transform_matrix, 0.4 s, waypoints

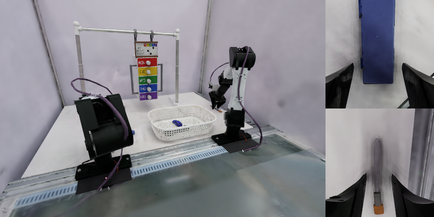R 344 -464 18, 52 -2 -85, -3 -100 0, 38. L 138 259 38, 45 -49 -74, -74 -68 0, 74. Camera -499 243 456, 86 -30 -40, -33 -94 0
right matrix: 0.851 -0.030 0.525 0.344 -0.024 -1.000 -0.018 -0.464 0.525 0.003 -0.851 0.018; gripper: 0.038
left matrix: 0.501 -0.738 0.453 0.138 -0.549 -0.675 -0.493 0.259 0.669 -0.001 -0.743 0.038; gripper: 0.074

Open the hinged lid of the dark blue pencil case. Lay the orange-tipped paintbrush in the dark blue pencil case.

right gripper: 0.029
left matrix: 0.511 -0.737 0.443 0.137 -0.545 -0.676 -0.496 0.259 0.664 0.012 -0.747 0.036; gripper: 0.065
